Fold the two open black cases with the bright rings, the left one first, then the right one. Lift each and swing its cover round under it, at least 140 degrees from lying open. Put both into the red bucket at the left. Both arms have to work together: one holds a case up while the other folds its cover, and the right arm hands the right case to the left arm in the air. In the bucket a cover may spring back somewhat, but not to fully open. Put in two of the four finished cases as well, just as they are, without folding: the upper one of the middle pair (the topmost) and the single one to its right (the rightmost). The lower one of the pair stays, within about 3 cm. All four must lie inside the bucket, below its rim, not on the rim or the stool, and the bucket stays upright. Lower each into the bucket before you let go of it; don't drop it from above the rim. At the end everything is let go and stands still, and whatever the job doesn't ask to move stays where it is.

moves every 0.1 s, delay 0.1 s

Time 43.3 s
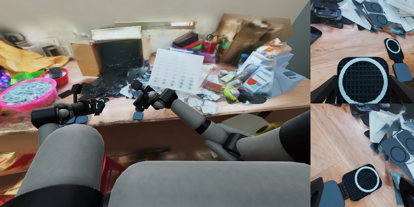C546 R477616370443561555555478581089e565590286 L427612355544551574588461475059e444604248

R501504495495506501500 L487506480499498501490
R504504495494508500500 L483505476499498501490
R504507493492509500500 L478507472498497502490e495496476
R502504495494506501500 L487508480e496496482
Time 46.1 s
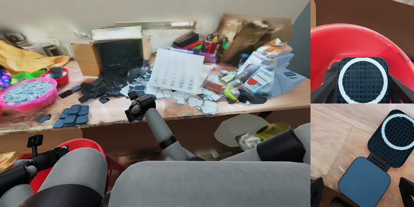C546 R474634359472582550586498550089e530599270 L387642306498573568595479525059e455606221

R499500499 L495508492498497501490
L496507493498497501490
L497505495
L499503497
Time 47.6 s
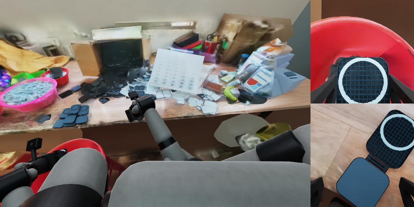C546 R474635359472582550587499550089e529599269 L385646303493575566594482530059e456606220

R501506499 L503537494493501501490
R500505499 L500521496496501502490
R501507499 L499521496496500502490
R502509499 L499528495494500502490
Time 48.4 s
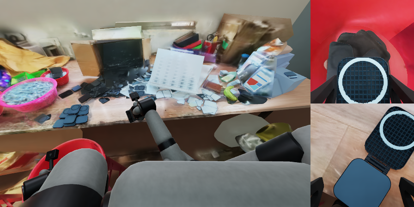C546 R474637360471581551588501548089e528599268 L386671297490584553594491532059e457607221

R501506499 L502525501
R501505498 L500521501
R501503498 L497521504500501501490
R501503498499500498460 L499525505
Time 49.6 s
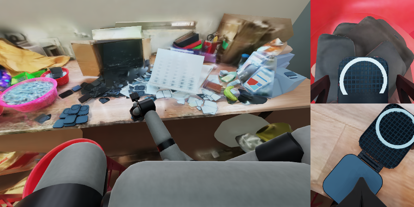C546 R474638361472581551588500548000e528599268 L385690298489585551595494531078e455608228

R499501498
hold
R504499498500492500500
R509498498500485500500
R516498501501482499500
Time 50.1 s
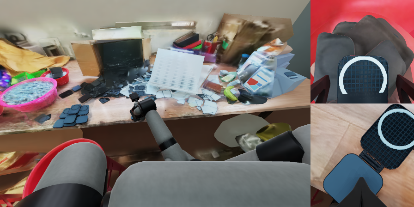C546 R474638360469581549586501552000e530600269 L385690298489586550595494531078e455608228

R517498503501483499500
R518498504501483498500 L501484498
R516499505502483498500 L502469495
R512499505502490499500 L500476496
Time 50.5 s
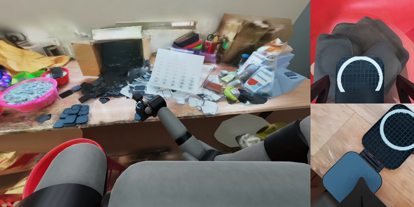C546 R480638360457582538568502573000e547599277 L386686298489586550595495531078e456608227

R510499504501490499500 L501479493501500499500
R510499502501487500500 L505472494501501499500
R510501502501489499500 L503472497
R506499502501495499500 L503472499503503501500
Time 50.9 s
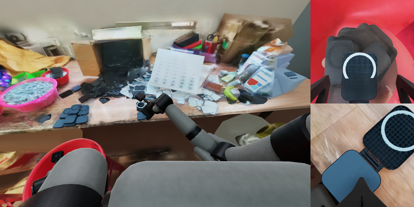C546 R483638362452581532556500583000e556596281 L387676297488585551595496530078e457607221

L506468500503504500500
L503467498502504501500e507498491
R499499499500499500540 L504467502503504501500e507498494
R499499499500499500540 L505465502503504502500
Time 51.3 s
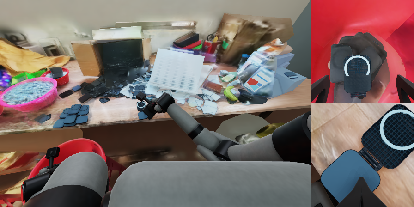C546 R485638362452582531554500584005e559595282 L388664297489583554597497525078e459606217

R499499499500499500540 L505468501503504502500
R498499498500499500540 L505468500503504501500
R498499498500500500540 L505466500502504501500
R499499499500500500531 L505467501502504501500
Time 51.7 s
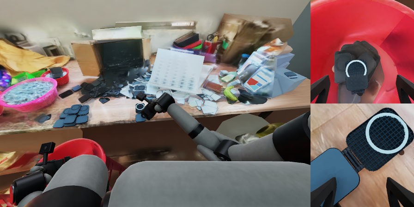C546 R485638362452582531553499585058e559595282 L390652298489581557598498521078e460605214

R499484502500506500515 L504482501502503500500e503499500
R498470504500511500505 L502495499e505501503
R496471506501509501500
R492476516504510502500 L500497501
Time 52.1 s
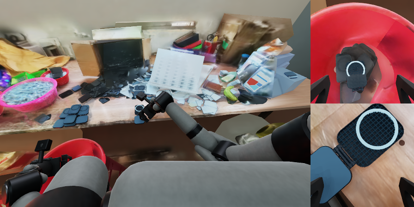C546 R485636360456584532560501580089e556595282 L391645298490580559598499518078e460605213

R495487522503516501500 L500497501
R495490525502519501500 L500497501
R494491523502518501500 L500497502
R493489524503518501500 L499497501e505502506
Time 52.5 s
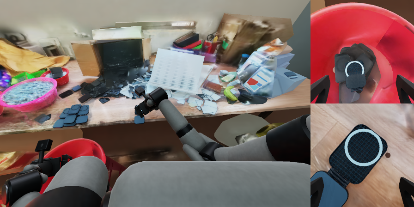C546 R483633366462583541574501567089e544596281 L392645298491580559598499518078e461605213

R494489524502519501500 L499498500e506503506
R495489523502518501500
R495489521503515501500
R498490517502512501500
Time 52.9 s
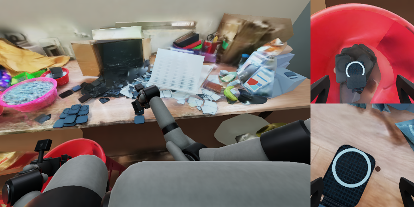C546 R480633373473583549588501548089e530593280 L391645298490580559598499518078e462606214

R501495512501508500500
R503497510502505500500
R504500508502503500500e502498503 Le506502506
R505501508502503499500e502498503 Le506503507
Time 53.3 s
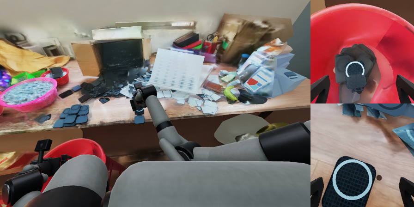C546 R478634375475583551591502541089e525591280 L391645298490580559598499518078e462606214

R505502507502503499500
R505498509502504499500
R505496508502503500500
R504493507502502500500
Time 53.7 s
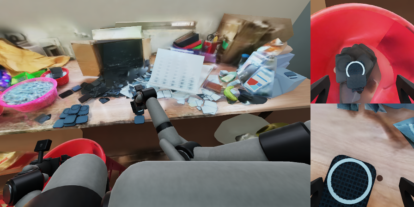C546 R479637375477583551592501540089e525591280 L391645298490580559598499518078e463606215

R504491507503502500500
R503491507502502500500
R504491508502502500500
R504491507502502499500
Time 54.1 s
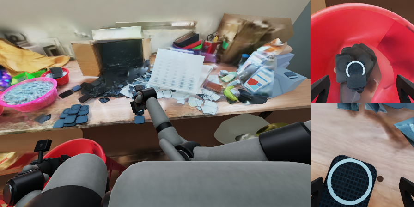C546 R479637376477583551592502539089e525591280 L391645298490580559598499518078e464606216

R504493506
R502495504
R502497502
R501498501
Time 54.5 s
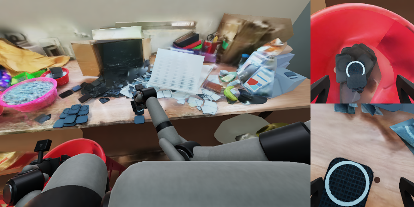C546 R479637376478583552592501538089e524591280 L391645298490580559598499518078e464606216

R501497501
R500498501
hold
hold
hold
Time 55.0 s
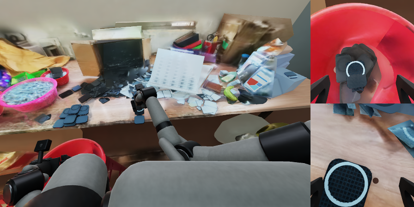C546 R479636377478583552593501538089e524590280 L391645298490580559598499518078e464606216

hold
R497496494501505500500
R495494489501509500500
R491495486500509502500
R493497492499505502500
R495498495500504501500
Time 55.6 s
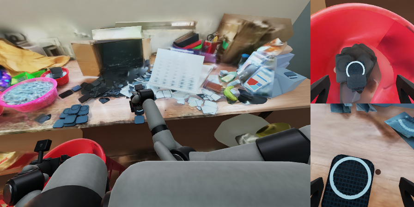C546 R479635374484582555596500527089e520591276 L391645298490580559598499518078e464606216

R495500494500505500500
R493501492500505500500
R493503491500504500500
R493503491500504500500
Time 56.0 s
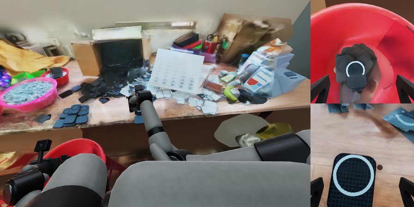C546 R478635372489582557598500520089e516590274 L391645298490580559598499518078e464606216

R494502492500504501500e491498490
R494501494
R496500497
R498498500
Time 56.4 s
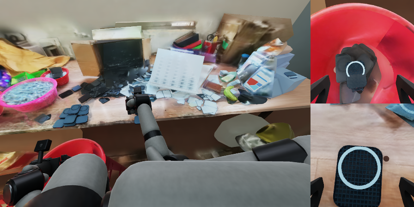C546 R477636370491582557599501516089e514590271 L391645298490580559598499518078e464606216

R498497500
R498497500
R498497500
R498498500
R499498499
R499498500
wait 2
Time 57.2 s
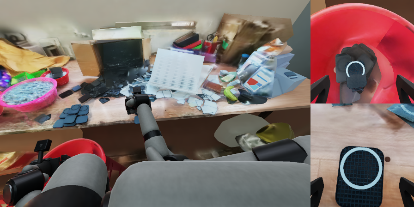C546 R476636370490581557599501516089e514590271 L391645298490580559598499518078e464606216

hold
R500506499
R499512498499500499500
R499511498
R501509498
R501503500
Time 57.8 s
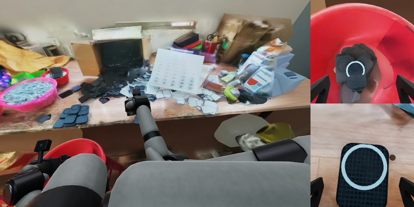C546 R475639370490582557599500516089e514590271 L391645298490580559598499518078e464606216

R501503499
R501502499499500500460
R501502499499500500460
R500501499500500500460
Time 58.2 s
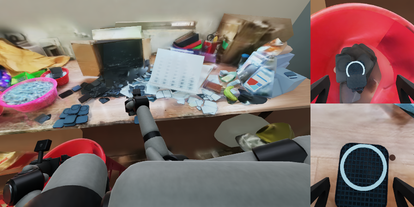C546 R475639370490582557599500516067e514590271 L391645298490580559598499518078e464606216

R500500499500500500460
R500499500500500500460
R500498500500500500460
R500499500
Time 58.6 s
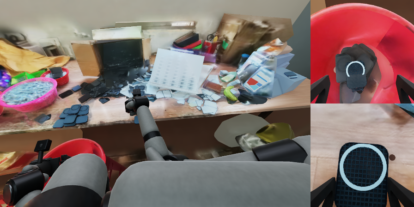C546 R475639370490582557599500516059e514590271 L391645298490580559598499518078e464606216

hold
R500483500 L511490511505502495460
R500466500 L522481521510503490460
R496457504503498502490 L525476525512504488460e512495516
R492456506506496504490 L524476522511503488460e510497515
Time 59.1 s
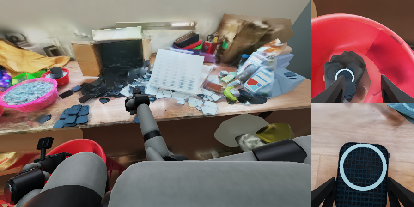C546 R476635369491582556599500517059e514590270 L397642303500575566598488514034e465607218

R492467505505496504490 L517482517508502492475
R491477506507494505490 L517484516508502492494
R487480506509491507490 L521483519510502490500
R489483506508493506490 L518484517508502492500
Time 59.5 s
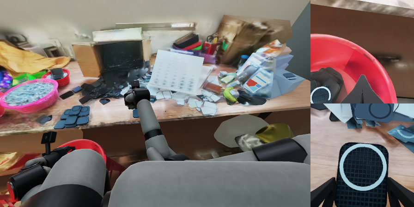C546 R474623371482576562597503524059e516589270 L406636310512565575596474508000e469608222

R489482507508493505490e504503497 L519485517508502491500
R485479508510491507490e507504498 L524485520509503489500
R490482507509493505490 L520486518508503491500
R490484506508493505490 L522486520509503492500
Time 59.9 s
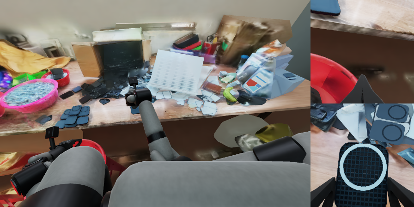C546 R470617374471567568594507534059e519592270 L413630317521554581592462501000e472609227

R486481506509491507490 L525485522510503490500
R488481506509493506490 L524487520508503491500
R489481506509493505490 L522486520508503491500
R486480506509491506490 L525486523509503490500
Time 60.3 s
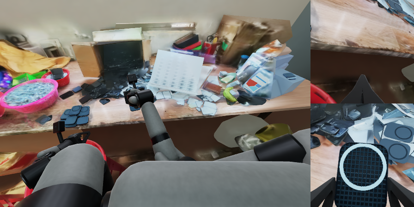C546 R466612377460556572590508543059e522594270 L421625325530541586587452493000e475610231

R488481506509492506490 L524487521508503490500
R494488503505496504490e511501506 L512492511504502494500e500499501
R493488503505495504490e513501508 L514492512505502494500
R497489505504496502490e508499506 L510497509503501496500e500499498
